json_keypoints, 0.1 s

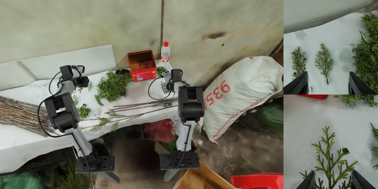R 476 -206 49, 58 22 -78, 37 -93 2, 41. L 498 337 131, 71 -9 -70, -12 -99 0, 49. Camera -192 -45 938, 57 1 -82, -3 -100 -3
{"right": {"points": [406.2, -232.3, 142.9, 464.9, -177.8, 48.5, 487.5, -234.4, 49.6]}, "left": {"points": [412.4, 347.8, 214.1, 493.8, 303.0, 130.8, 501.9, 371.4, 130.4]}}

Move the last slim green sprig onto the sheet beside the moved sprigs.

{"right": {"points": [400.7, -234.6, 169.2, 474.4, -198.8, 80.9, 481.7, -217.3, 81.8]}, "left": {"points": [412.3, 347.8, 214.1, 493.5, 302.8, 130.6, 501.8, 371.4, 130.2]}}
